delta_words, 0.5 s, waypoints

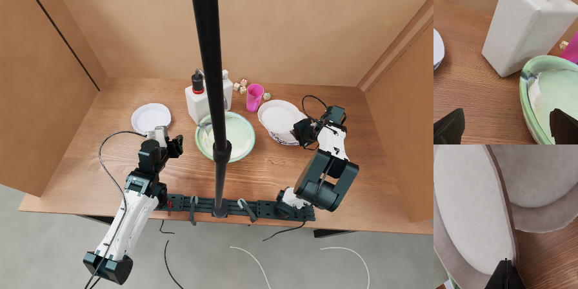R 338 725 479, -29 76 58, 38 65 -65, 2. L -168 703 426, 27 36 90, 92 -36 -13, 65. Camera 878, 1 87 49, 100 -1 0

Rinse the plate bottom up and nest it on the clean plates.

R left 130 up 30 near 30 tipaway 9 ccw 15 tipright 5 close 2 L right 60 up 40 near 20 tipnear 21 cw 2 tipright 25 close 1
